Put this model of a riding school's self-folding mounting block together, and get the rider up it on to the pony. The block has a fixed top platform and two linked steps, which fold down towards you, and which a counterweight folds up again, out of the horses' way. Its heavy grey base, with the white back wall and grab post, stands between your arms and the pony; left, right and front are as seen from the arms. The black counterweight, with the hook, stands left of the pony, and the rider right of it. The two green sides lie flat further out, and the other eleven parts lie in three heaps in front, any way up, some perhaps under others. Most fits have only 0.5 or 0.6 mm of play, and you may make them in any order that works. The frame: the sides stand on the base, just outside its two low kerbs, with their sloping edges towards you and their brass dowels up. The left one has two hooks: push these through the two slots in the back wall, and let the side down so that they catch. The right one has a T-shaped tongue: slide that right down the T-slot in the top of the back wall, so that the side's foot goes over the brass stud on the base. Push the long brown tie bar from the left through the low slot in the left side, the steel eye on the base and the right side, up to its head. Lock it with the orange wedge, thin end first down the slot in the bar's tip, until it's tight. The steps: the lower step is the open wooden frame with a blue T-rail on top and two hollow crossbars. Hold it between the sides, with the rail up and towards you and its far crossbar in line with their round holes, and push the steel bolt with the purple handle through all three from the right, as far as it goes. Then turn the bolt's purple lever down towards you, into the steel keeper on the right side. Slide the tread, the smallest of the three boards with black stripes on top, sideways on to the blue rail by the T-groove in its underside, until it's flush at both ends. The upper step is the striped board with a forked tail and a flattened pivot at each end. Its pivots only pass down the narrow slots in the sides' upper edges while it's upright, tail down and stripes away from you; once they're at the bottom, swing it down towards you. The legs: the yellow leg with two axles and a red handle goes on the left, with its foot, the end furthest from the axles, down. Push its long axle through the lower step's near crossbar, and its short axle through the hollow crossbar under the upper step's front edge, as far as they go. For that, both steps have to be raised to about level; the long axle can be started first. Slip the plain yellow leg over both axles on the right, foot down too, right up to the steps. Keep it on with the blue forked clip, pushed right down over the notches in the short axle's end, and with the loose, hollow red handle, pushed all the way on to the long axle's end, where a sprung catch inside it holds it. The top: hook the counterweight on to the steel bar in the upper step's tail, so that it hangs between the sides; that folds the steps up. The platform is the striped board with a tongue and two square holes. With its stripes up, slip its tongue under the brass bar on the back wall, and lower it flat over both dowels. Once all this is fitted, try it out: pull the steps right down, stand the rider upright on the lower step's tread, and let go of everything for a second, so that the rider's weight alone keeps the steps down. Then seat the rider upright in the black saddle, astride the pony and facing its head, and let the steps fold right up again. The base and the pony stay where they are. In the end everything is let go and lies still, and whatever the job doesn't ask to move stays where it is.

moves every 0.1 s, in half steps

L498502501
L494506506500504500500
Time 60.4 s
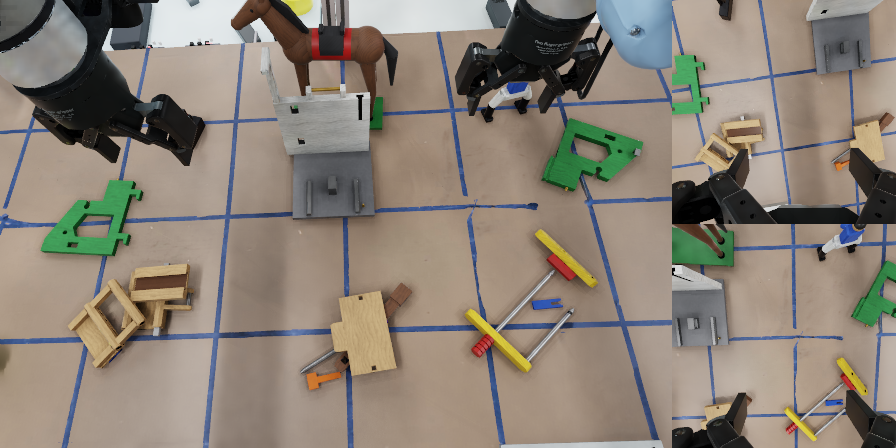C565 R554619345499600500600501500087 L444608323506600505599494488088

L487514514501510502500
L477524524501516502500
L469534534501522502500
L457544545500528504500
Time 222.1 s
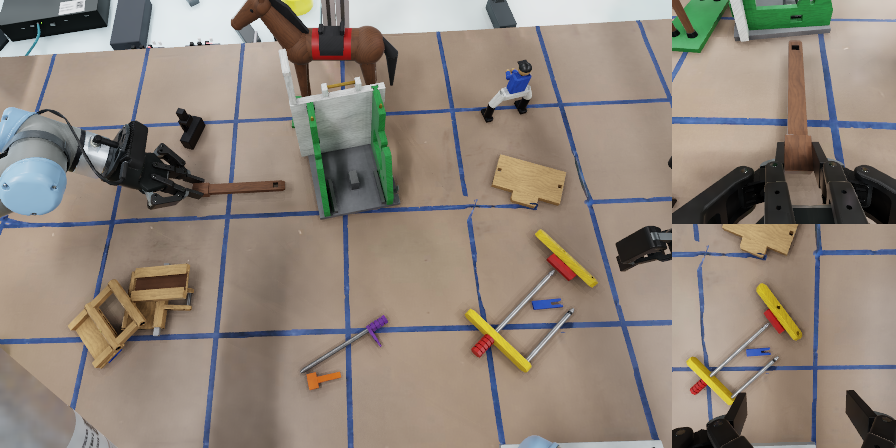C565 R605646299500600500600500502087 L427687357570571503505499400026

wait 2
R494498510
R479494544502496499500
R450492595503494498500
R409490652505490497500
R355498703507488496500
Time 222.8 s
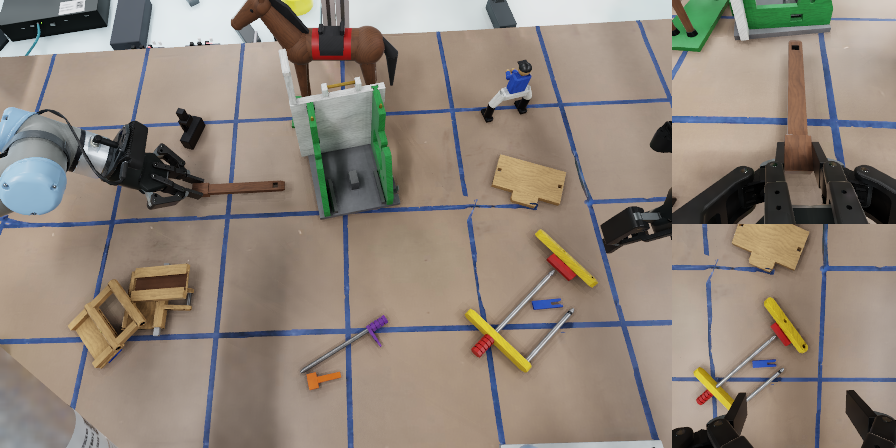C565 R600645309500600501600500504087 L426688358570571503505499400026

R372502671505490497500
R320516694506488499500
R357516641506490499500
R299534660507488501500
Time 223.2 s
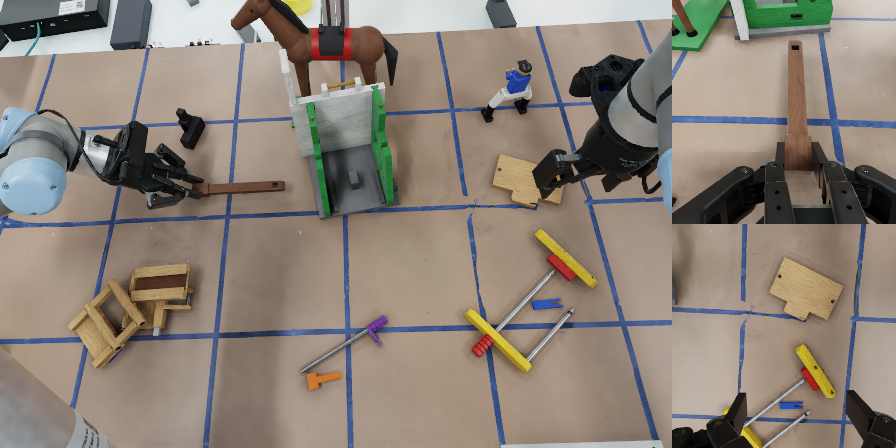C565 R582646330501600503600499509087 L426688358570571503505499400026

R338528619505492502500
R276548631507490501500
R322540596505492502500
R269558599505490502500
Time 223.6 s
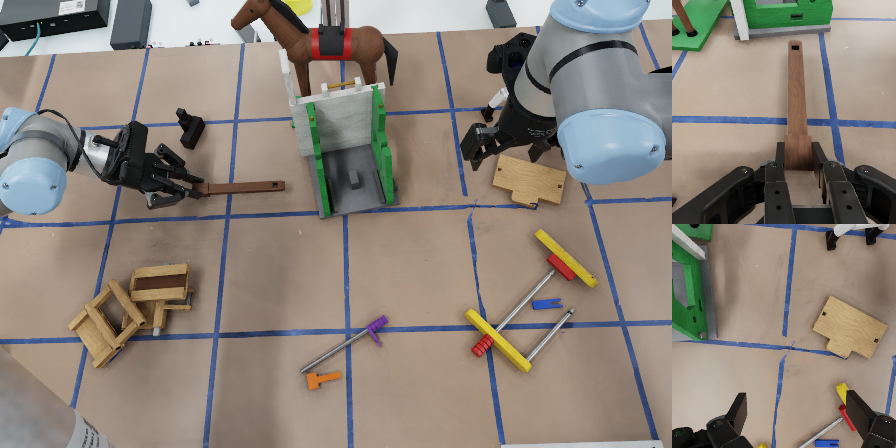C565 R559651345500600506599499513087 L426688358570571503505499400026

R238570589506490503500
R283558567504492502500
R284562553504492502500
R328550533504494502500
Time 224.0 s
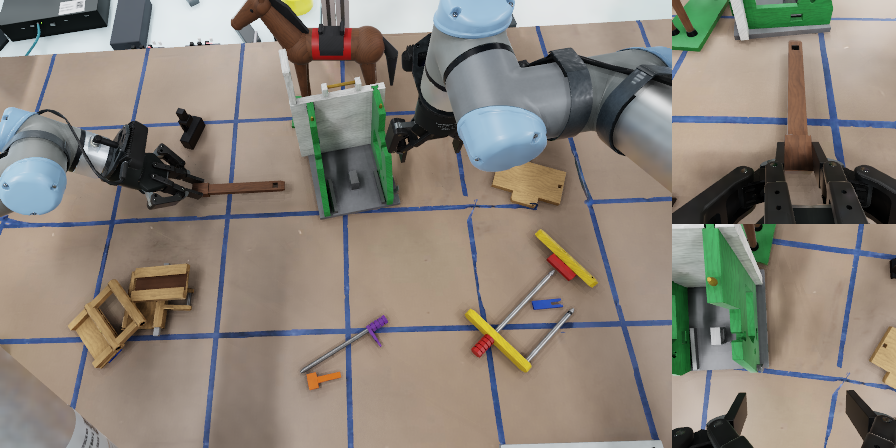C565 R532658354499600508599500516087 L426688358570571503505499400026

R378538521
R422524512
R457514506
R479506503
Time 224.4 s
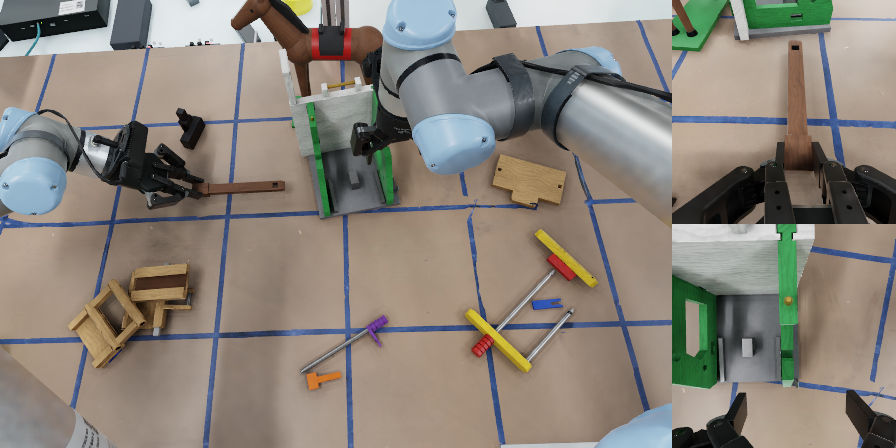C565 R520661356498600508598500518087 L426688358570571503505499400026

R489502501
R494502501
hold
hold
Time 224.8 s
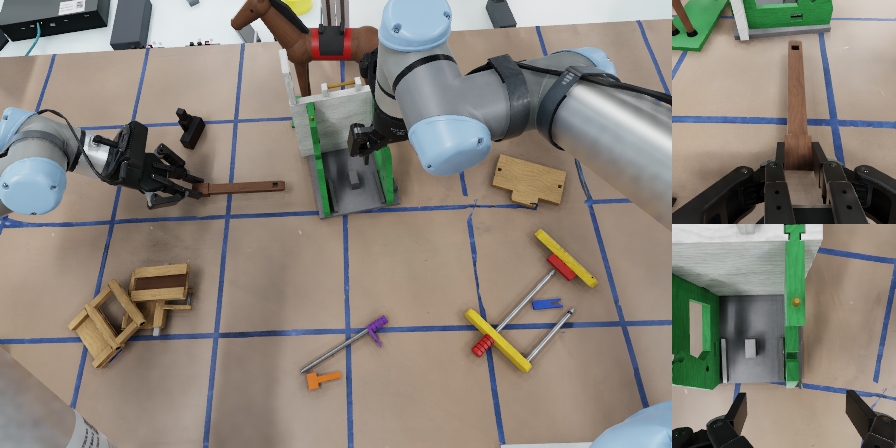C565 R519662356498600509598500518087 L426688358570571503505499400026

hold
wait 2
R501508502500500500460
R499516503500500500460
R499522503500500500460
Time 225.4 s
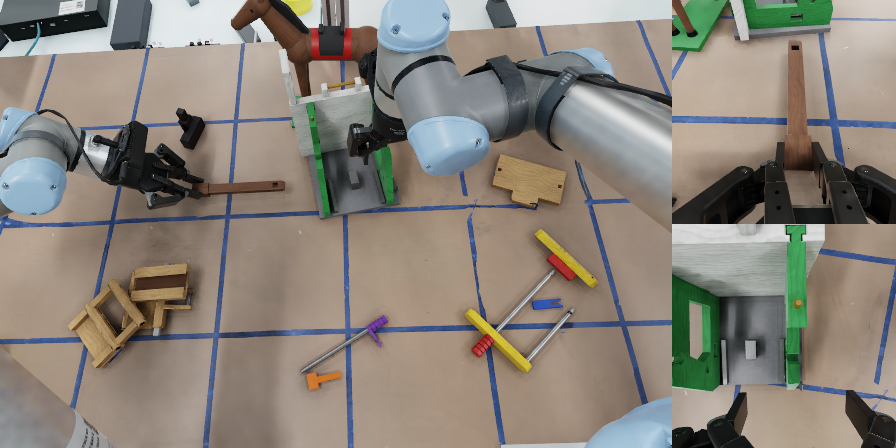C565 R519662357498600509598500518079 L426687358570571503505499400026

R498528501
R500528500500500500460
R500526500500500500472
R500524500500500500481
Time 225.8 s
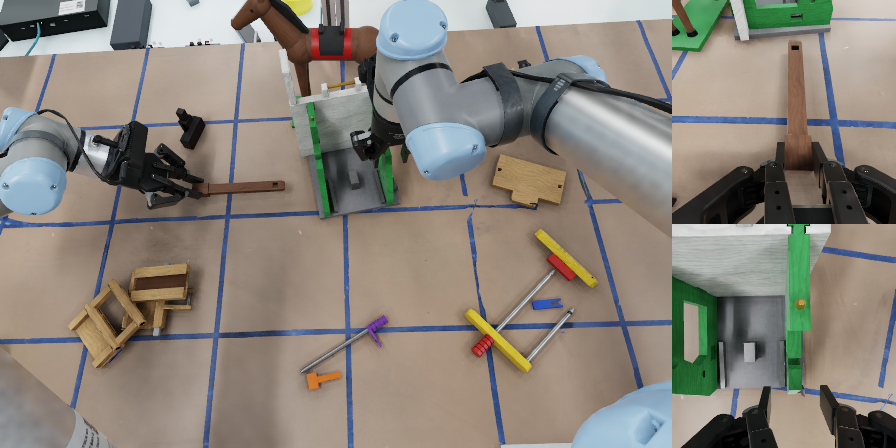C565 R519665357498600509598500518039 L426687358570571503505499400026

R500522500500500500481
R500522500500500500495
R500520500
R499520498
